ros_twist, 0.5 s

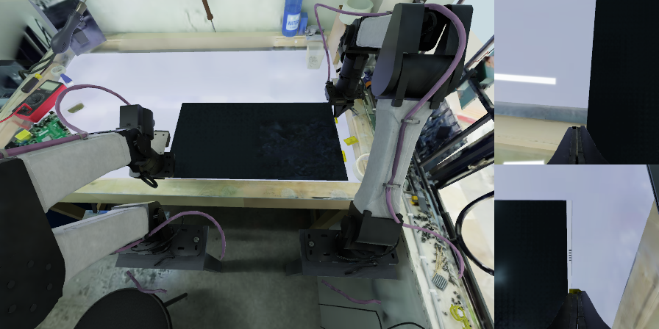R 413 -263 14, -12 -5 -99, 4 -100 4, 0. L 188 267 14, 29 15 -95, 7 -99 -14, 0. Camera -82 -2 549, 48 4 -87, 4 -100 -2

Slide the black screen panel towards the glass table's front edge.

right_twist: {linear: {x: 0.004, y: 0.015, z: 0.075}, angular: {x: 0.00, y: -0.03, z: 0.29}}
right_gripper: {position: 0.000}
left_twist: {linear: {x: 0.010, y: 0.035, z: 0.138}, angular: {x: 0.00, y: 0.01, z: 0.00}}
left_gripper: {position: 0.000}
